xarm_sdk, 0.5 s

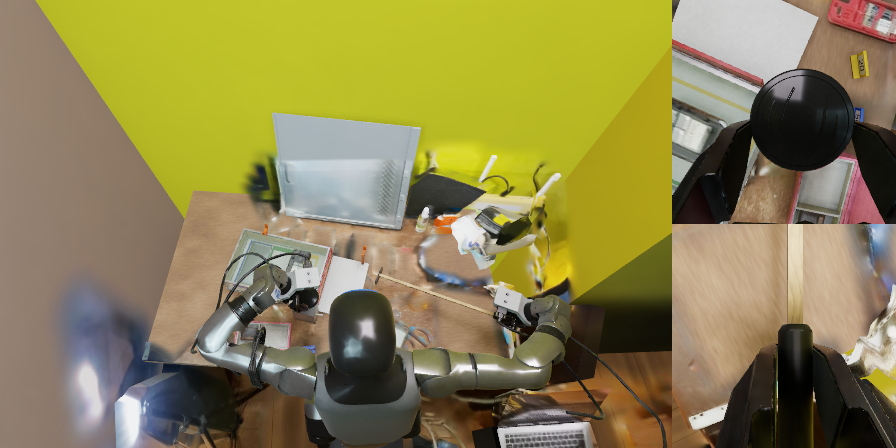R 160 -374 111, 18 38 -91, 90 -44 -1, 18. L 218 137 159, 2 -41 -91, -99 -12 3, 60. Camera -143 41 1156, 50 1 -87, -3 -100 -2
right.set_servo_cartesian([160.5, -373.6, 110.9, -179.6, -24.7, 63.7])
right.set_gripper_position(188)
left.set_servo_cartesian([217.7, 137.2, 159.5, 178.2, -24.2, -82.1])
left.set_gripper_position(622)

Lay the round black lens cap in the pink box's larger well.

right.set_servo_cartesian([160.2, -373.5, 110.6, -179.5, -24.7, 63.7])
right.set_gripper_position(0)
left.set_servo_cartesian([202.2, 162.0, 162.0, 177.6, -25.1, -71.7])
left.set_gripper_position(196)
